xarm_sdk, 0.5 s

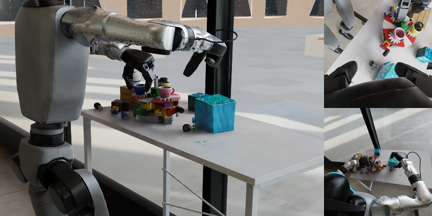R 321 -172 198, -5 64 -77, 86 42 29, 64, tips -29 38 126, -31 113 119, -53 38 50. L 328 70 102, -1 3 -100, 17 -99 -3, 57, tips 25 48 123, 28 113 127, 50 39 48. Camera -589 -1060 372, 65 72 -22, 74 -67 1
right.set_servo_cartesian([320.9, -171.6, 197.8, 159.3, -34.7, 128.3])
right.set_gripper_position(576)
right.move_thumb(-29.0, 38.4, 126.4)
right.move_index(-30.5, 112.7, 119.4)
right.move_middle(-53.4, 37.5, 50.1)
left.set_servo_cartesian([328.1, 70.2, 101.7, -178.4, 0.2, 9.6])
left.set_gripper_position(503)
left.move_thumb(24.6, 48.1, 122.8)
left.move_index(28.2, 113.1, 126.6)
left.move_middle(49.7, 39.1, 47.8)

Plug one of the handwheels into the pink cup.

right.set_servo_cartesian([320.7, -171.4, 197.6, 159.3, -34.8, 128.4])
right.set_gripper_position(627)
right.move_thumb(-28.9, 39.1, 126.5)
right.move_index(-30.3, 111.9, 119.4)
right.move_middle(-53.4, 37.6, 50.0)
left.set_servo_cartesian([328.0, 69.9, 122.0, -178.9, 0.3, 9.8])
left.set_gripper_position(570)
left.move_thumb(24.6, 48.6, 122.8)
left.move_index(28.1, 112.7, 126.6)
